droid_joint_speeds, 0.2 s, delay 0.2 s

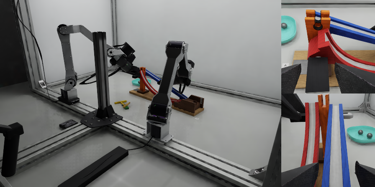R joints 14 128 78 3 -61 -44, 430 -21 105, 8 93 -35, 100 -8 0, 48. L joints -37 88 47 -5 -23 -22, 358 116 142, 75 -7 -66, -9 -100 0, 47. Camera -594 -693 500, 72 59 -36, 63 -78 0

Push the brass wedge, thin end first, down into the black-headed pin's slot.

[-0.07, -0.20, 0.07, -0.45, -0.02, -0.09, 0.45, -0.06, -0.31, 0.04, -0.39, -0.04, -0.05, 0.47]
